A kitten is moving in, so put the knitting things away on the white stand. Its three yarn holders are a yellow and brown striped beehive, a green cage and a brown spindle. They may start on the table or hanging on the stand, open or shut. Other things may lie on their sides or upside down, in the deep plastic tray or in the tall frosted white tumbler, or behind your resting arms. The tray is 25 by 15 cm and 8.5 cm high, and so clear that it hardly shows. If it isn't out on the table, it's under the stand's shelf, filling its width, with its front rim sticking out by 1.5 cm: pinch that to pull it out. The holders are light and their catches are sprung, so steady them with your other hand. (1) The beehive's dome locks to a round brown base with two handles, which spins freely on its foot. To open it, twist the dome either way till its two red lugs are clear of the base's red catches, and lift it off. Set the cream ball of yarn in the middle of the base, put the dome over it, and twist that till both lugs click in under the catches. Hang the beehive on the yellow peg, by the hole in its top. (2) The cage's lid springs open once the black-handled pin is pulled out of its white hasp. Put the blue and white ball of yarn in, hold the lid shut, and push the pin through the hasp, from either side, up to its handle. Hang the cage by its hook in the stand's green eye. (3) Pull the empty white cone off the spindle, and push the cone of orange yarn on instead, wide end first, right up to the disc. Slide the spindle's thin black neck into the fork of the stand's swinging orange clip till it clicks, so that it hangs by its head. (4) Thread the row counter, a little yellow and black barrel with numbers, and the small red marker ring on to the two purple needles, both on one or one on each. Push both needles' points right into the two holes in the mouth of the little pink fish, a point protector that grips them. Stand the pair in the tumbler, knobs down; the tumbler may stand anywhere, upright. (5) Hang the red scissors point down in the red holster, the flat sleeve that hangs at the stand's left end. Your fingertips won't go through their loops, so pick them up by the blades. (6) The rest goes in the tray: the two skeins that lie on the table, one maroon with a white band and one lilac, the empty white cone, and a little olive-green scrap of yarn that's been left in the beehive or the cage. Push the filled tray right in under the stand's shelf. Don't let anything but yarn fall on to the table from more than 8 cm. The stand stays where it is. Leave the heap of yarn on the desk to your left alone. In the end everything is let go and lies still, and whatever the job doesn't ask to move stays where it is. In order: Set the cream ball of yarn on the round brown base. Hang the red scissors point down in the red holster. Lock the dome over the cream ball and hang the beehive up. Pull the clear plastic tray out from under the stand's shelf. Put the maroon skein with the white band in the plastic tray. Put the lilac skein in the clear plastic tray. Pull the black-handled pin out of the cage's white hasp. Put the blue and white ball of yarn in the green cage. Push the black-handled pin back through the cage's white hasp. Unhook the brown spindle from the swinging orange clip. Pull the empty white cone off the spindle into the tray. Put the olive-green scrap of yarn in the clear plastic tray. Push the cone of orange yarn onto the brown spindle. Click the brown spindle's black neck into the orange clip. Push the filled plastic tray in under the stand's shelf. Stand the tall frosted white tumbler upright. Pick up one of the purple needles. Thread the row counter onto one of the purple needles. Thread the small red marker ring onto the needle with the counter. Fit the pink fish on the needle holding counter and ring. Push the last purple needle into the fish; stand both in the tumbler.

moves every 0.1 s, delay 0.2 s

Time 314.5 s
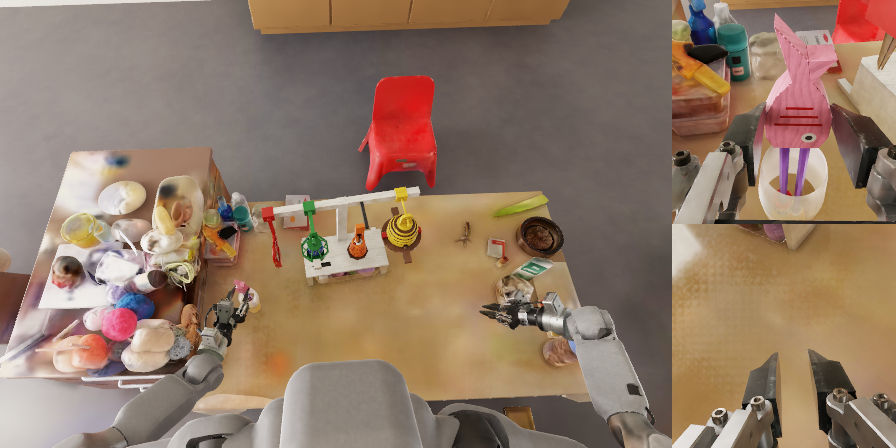C563 R613814336438571533560516579021e644721231 L424816355515537592599499484041e371732227

L500507500
L501507500
L501507500
L501507500
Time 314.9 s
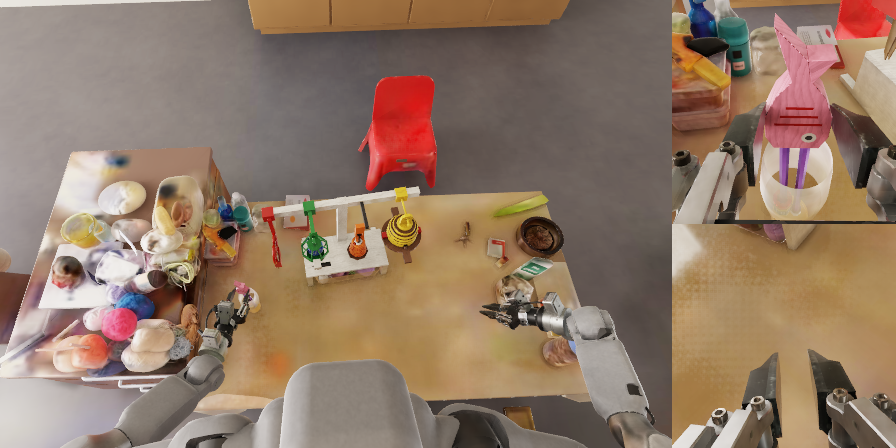C563 R613814336438571533560516579021e644721231 L423819355515537592599499484041e372735227

L500505500
L500503500
L501502499
L501502498
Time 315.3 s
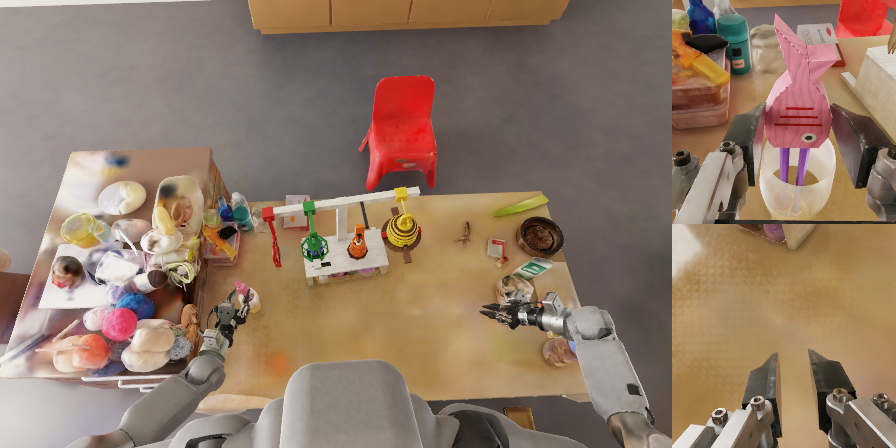C563 R613814336438571533560516579021e644721231 L423820355515537592599499484041e373736227

L501502498
L501502499
L501503499
L501502498
L501502498
L501502498
L501502498
L501502499
L501502499
L501502499
L501502499499500500534
L501502499499500500534
L500501499500500500530
L500499501500500500513
hold
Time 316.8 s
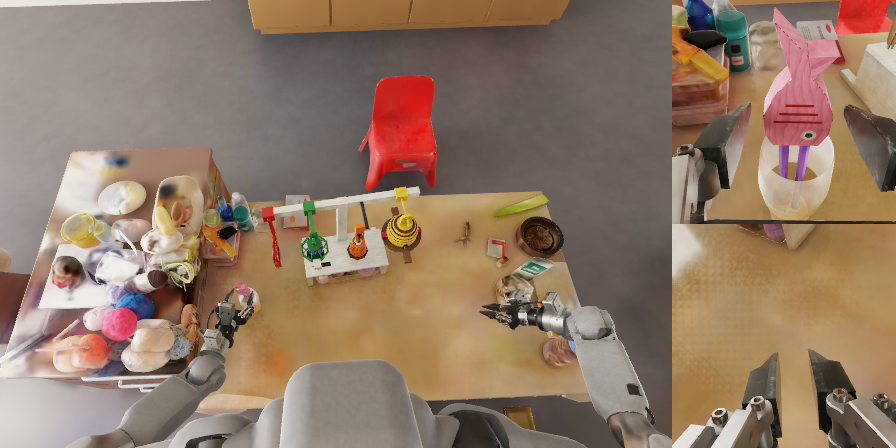C563 R613814336438571533560516579021e644721231 L424821355515537591599499484071e373736227

hold
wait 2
L498493487
L496489475
L498491471
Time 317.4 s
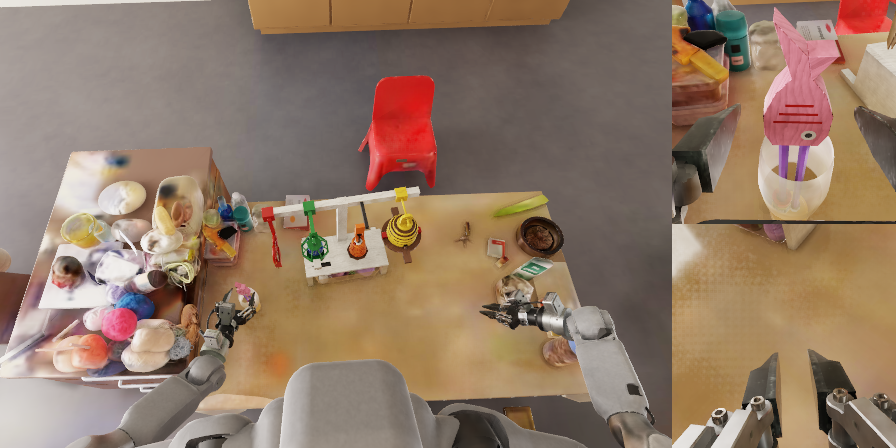C563 R613814336438571533560516579021e644721231 L423820353515537592599499484074e372734227

L501495482
L501496486
L499494486
L499496485
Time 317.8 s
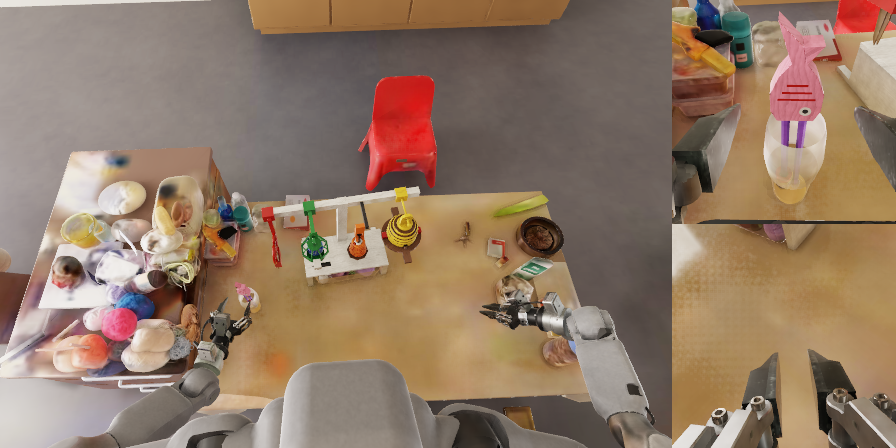C563 R613814336438571533560516579021e644721231 L422816345515537592599499484074e369724227

L500497487
L500498489
L501498492e500495497
L501498493e500496497
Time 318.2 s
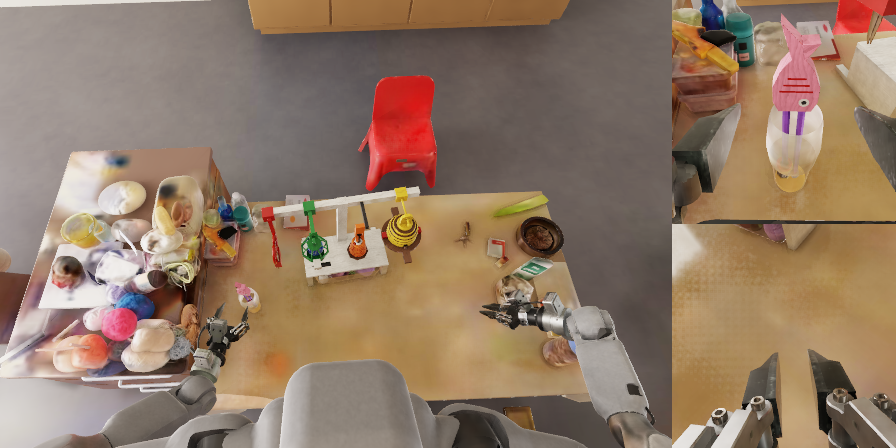C563 R613814336438571533560516579021e644721231 L421815340515537591599499484074e368719228

L500497494
L500497494
L500497494
L500499496
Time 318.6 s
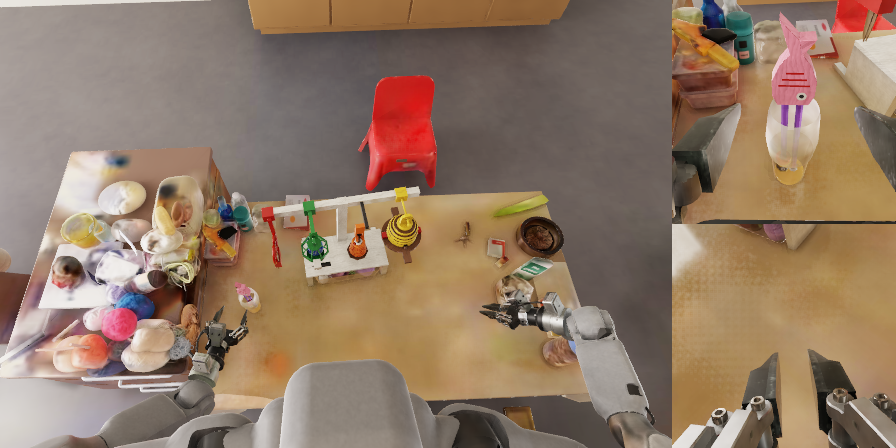C563 R613814336438571533560516579021e644721231 L420814338515538591599499484074e367716228

L501500498
hold
hold
hold
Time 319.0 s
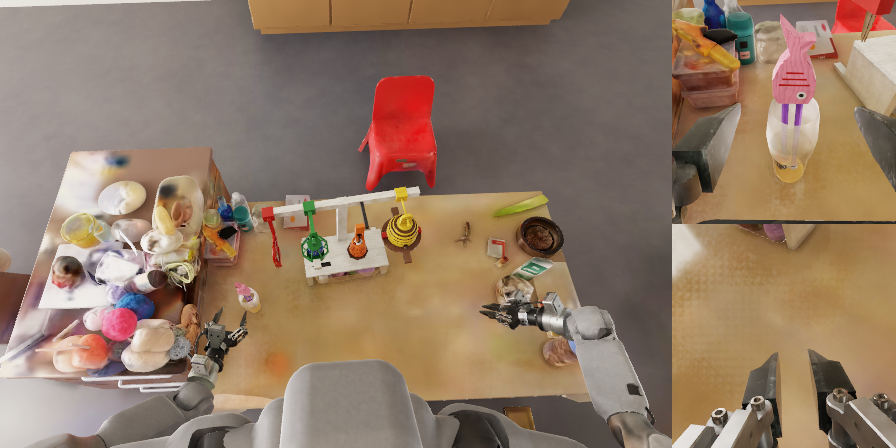C563 R613814336438571533560516579021e644721231 L420813337515538591599499484074e367715229

hold
hold
hold
hold
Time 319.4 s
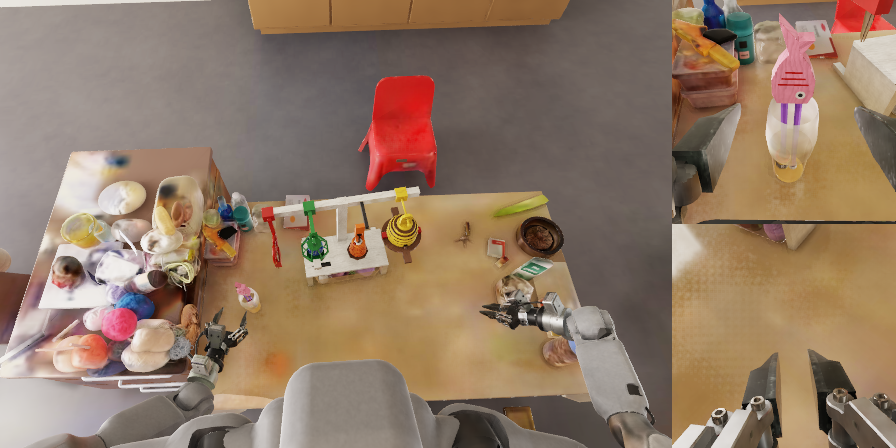C563 R613814336438571533560516579021e644721231 L421813337515538591599499484074e367715229

hold
hold
hold
hold
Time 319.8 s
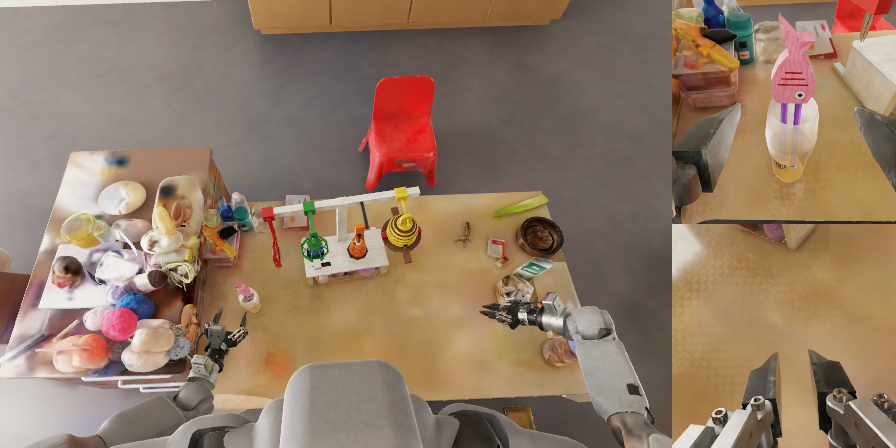C563 R613814336438571533560516579021e644721231 L421813337515538591599499484074e367715229

hold
hold
hold
hold
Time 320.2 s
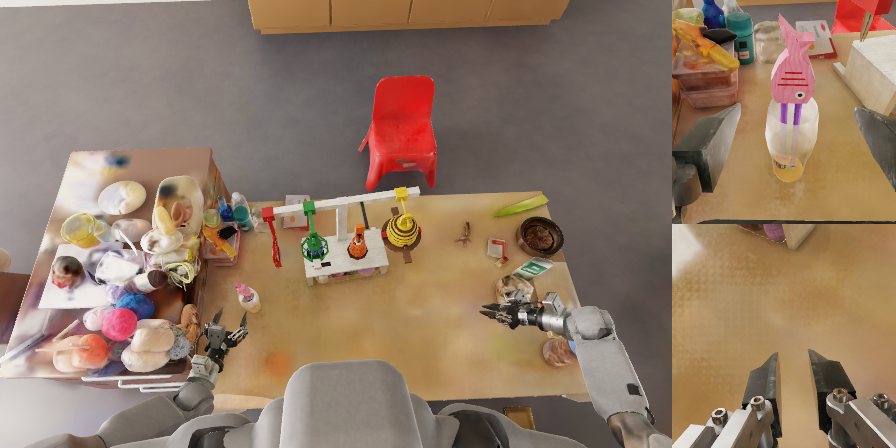C563 R613814336438571533560516579021e644721231 L421813337515538591599499484074e367715229

done
